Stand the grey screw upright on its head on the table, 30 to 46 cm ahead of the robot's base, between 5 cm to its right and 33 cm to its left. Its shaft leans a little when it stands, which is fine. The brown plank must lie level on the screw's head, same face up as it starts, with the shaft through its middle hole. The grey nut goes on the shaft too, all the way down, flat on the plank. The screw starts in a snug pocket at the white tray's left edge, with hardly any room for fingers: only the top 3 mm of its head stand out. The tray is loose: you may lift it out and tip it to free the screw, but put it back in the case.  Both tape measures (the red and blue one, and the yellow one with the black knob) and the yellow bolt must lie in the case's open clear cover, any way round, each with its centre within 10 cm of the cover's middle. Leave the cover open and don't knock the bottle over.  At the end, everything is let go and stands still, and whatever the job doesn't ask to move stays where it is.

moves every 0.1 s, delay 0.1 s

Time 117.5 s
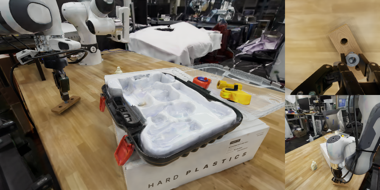C530 R425573369502599488434510574024e409413312

R500502500502500501490
R500504500505500501490
R501505500507500502490
R500506499508500502490
R500506499507500501490
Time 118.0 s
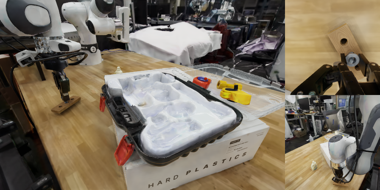C530 R425573369501600493434506575024e410413312

R500506500506500501490
R499507501505500501490
R499508501504500501490
R499509502503500500490
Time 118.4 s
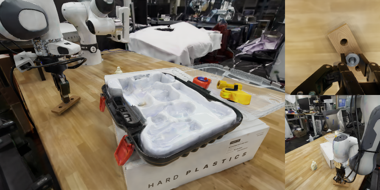C530 R426574368499600499434500575024e411413312

R499510502
R499510502
R499509503
R499508503
